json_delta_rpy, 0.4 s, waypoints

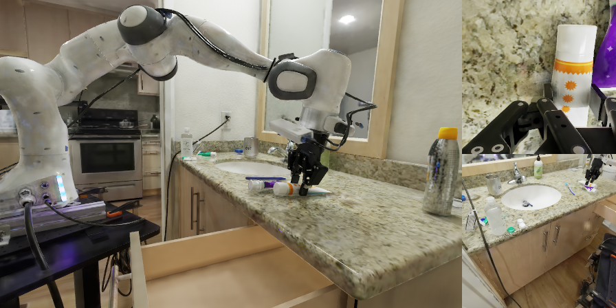R 393 -610 20, 6 21 -98, 55 81 21, 42. Camera -207 -820 192, 80 59 -14, 60 -80 3

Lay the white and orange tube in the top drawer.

{"arm": {"position": {"x": 0.0, "y": 0.0, "z": 30.0}, "rotation": {"roll": -0.1, "pitch": 0.2, "yaw": 0.8}, "grip": 0.04}}
